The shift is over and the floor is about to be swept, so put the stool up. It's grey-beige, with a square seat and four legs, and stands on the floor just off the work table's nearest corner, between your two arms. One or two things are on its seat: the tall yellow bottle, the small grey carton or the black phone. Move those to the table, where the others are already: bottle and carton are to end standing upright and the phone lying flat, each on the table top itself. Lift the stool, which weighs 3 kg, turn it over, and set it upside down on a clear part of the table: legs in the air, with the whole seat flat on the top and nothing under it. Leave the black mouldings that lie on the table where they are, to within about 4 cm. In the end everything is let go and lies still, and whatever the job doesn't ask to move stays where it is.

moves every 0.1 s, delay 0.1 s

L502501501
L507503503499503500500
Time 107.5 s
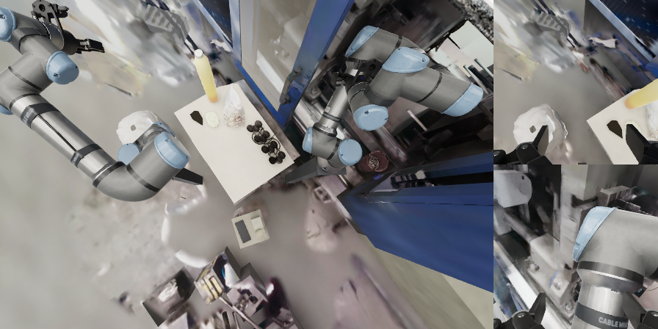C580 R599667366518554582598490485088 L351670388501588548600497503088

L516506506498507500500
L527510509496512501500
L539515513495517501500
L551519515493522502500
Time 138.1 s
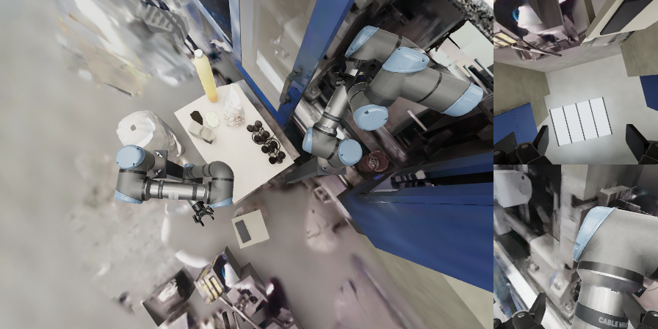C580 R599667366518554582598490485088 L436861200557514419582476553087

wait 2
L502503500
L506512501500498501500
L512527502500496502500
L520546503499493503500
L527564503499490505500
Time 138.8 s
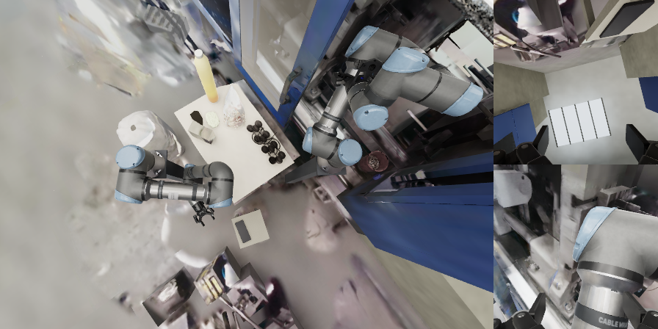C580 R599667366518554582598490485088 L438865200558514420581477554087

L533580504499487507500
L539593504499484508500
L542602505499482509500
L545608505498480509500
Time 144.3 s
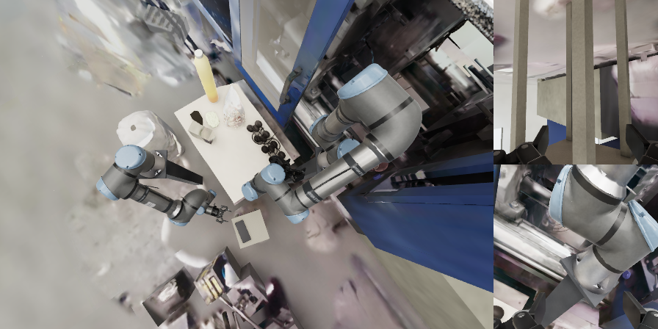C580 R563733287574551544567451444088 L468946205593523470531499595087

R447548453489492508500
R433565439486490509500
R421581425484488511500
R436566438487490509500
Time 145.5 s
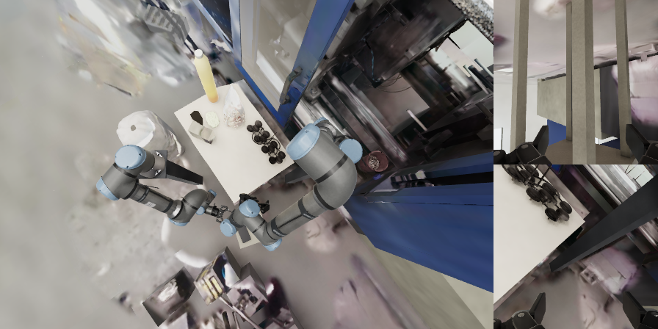C580 R519785241549579537587455480088 L468946205593523470531499595087

R446609418484485513500
R461581440488489510500
R458599429486486511500
R458615421483484513500
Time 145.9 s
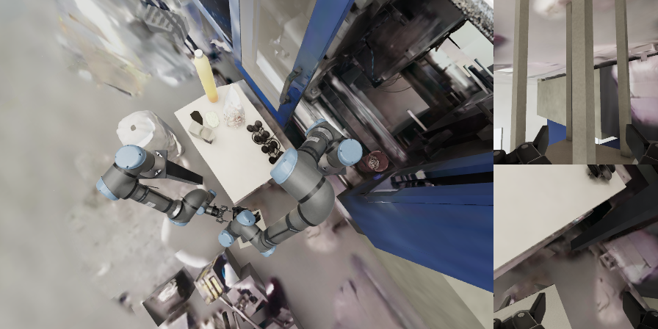C580 R508809224538587532592462495088 L468946205593523470531499595087

R466595435486487510500
R468609429484485512500
R472617428484484513500
R479594443487487511500
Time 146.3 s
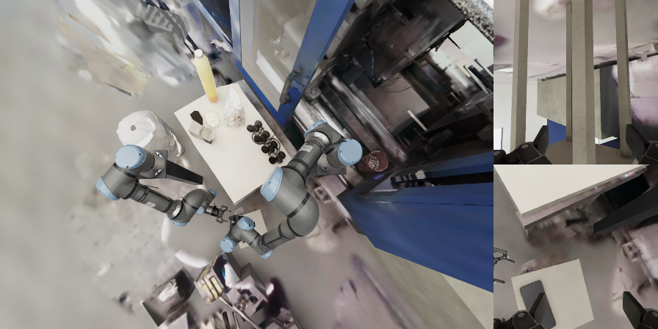C580 R499835207526594524595471511088 L468946205593523470531499595087

R482602442486486512500
R487604445485486512500
R491609446485485513500
R495607450485485513500
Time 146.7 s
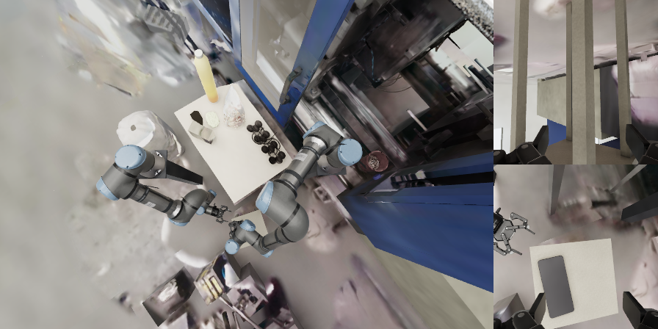C580 R495860193514598514595483525088 L468946205593523470531500595087

R499599457486486512500
R502585466488487511500
R504568474490490509500
R504548482493492507500
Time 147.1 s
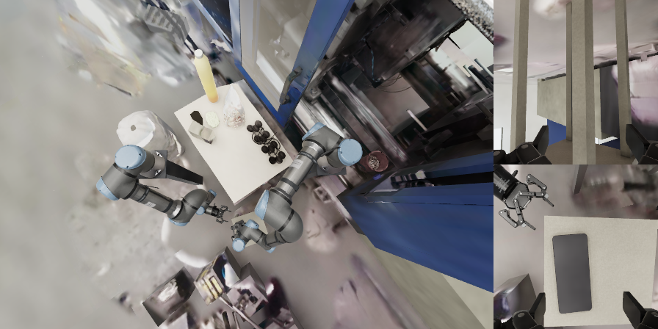C580 R495883183503600504593495537088 L468946205593523470531500595087

R503530488495495504500
R502516493497497503500
R501508495
R500503497
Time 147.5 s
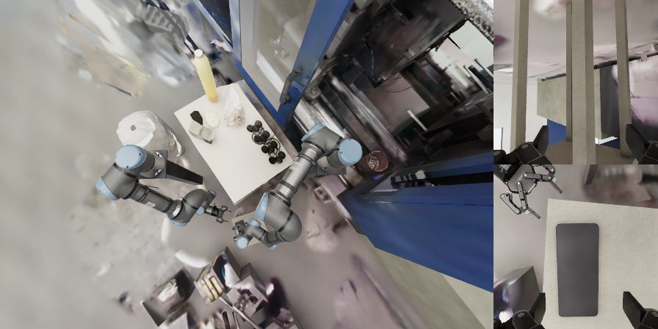C580 R496891181500600500591500541088 L468946205593523470531500595087

R500501497
R499500498
R499500498
hold
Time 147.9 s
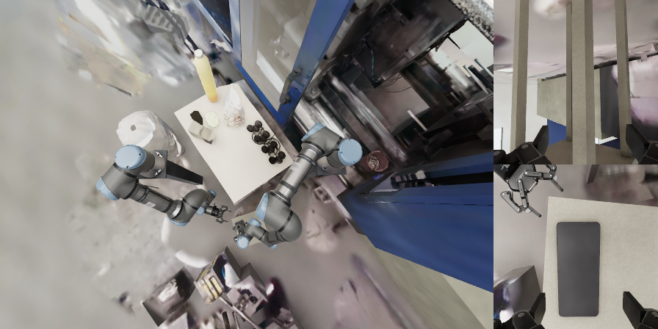C580 R496891181499600500591501541088 L468946205593523470531500595087

hold
hold
hold
hold
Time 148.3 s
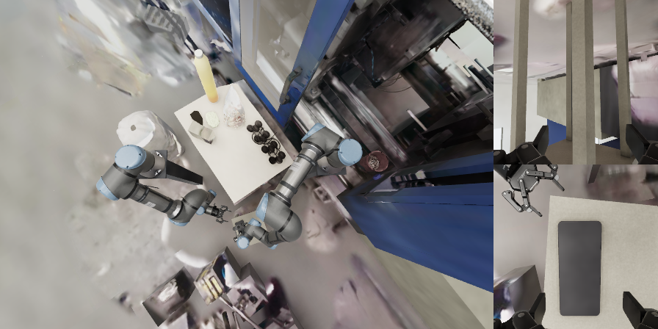C580 R495891180499600500591501541088 L468946205593523470531500595087

hold
R499512500
R496538501
R494564503
R494570505
R496556506
R498537505
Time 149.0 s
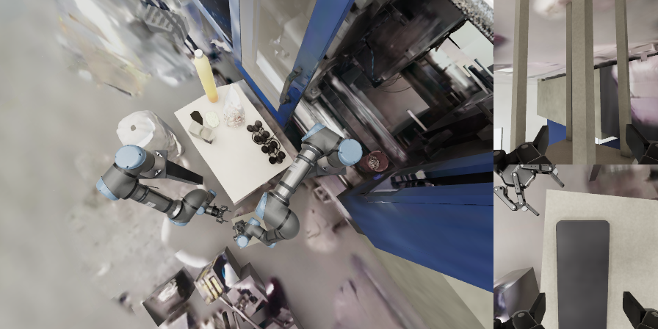C580 R494905181499600500591501541088 L468946205593523470531500595087

R499521503
R499510502
R499505501
hold
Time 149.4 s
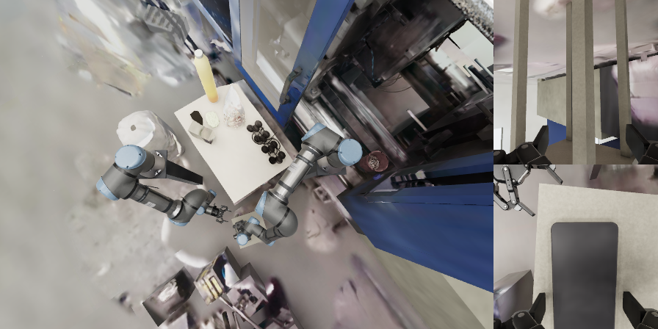C580 R494910182499600500591501541088 L468946205593523470531500595087

hold
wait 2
R501498500
R501498500
R500498499
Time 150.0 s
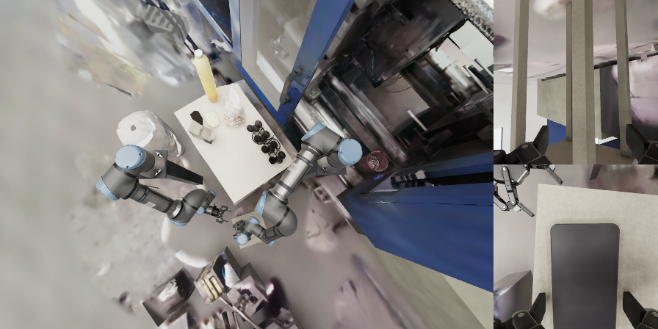C580 R494911182499600500591501541088 L468946205593523470531500595087

R499497498
R499498497
R499499498
hold
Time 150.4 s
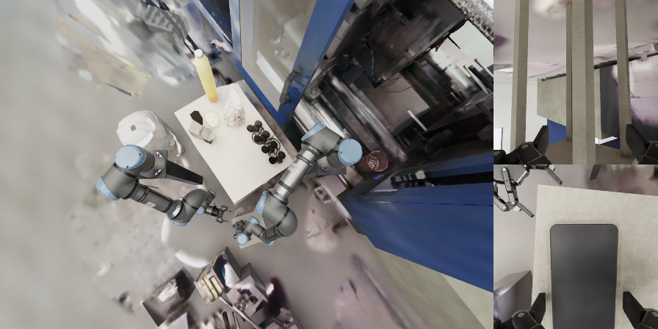C580 R494910182499600500591501541088 L468946205593523470531500595087

hold
R500501499
R500502500
R500503500
R501505501
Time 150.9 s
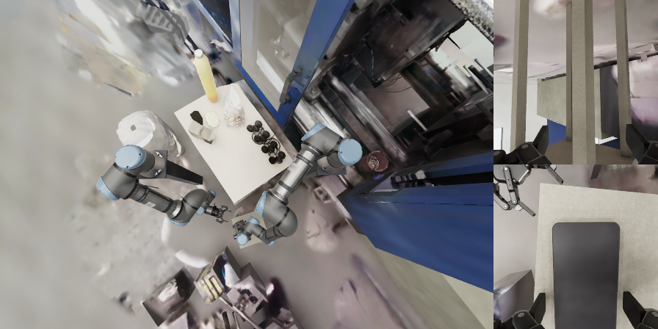C580 R493910181499600499591501541088 L468946205593523470531500595087

R502505503
R502506504
R502506504
R502507503
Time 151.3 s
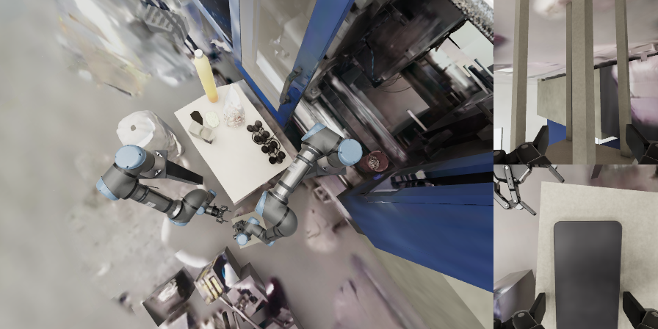C580 R493910181499600499591501541088 L468946205593523470531500595087

R502507503
R502506503
R502506503
R502506503
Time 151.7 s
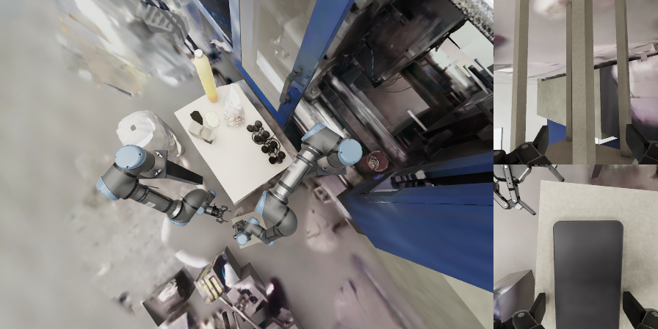C580 R493911181499600499591501541088 L468946205593523470531500595087

R502507503
R502507503
R502506503
R501505503
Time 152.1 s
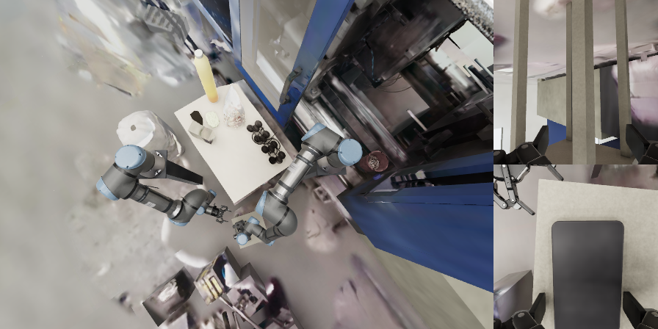C580 R494912181499600499591501541088 L468946205593523470531500595087

R501505503
R501505502
R501506502
R500500500
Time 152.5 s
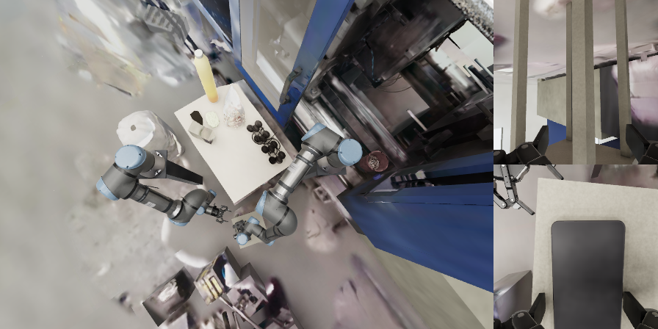C580 R493913181499600499591501541088 L468946205593523470531500595087

R500500500
R500499500
R500498500
hold
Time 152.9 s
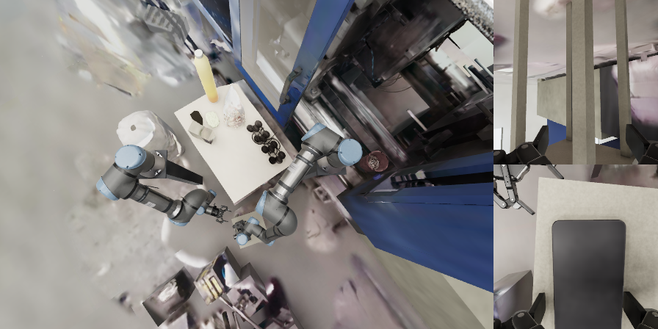C580 R493913181499600500591501541088 L468946205593523470531500595087

R500494500
R500491500
R500491500500500500460
R500493500500500500460
R500495500499500500460
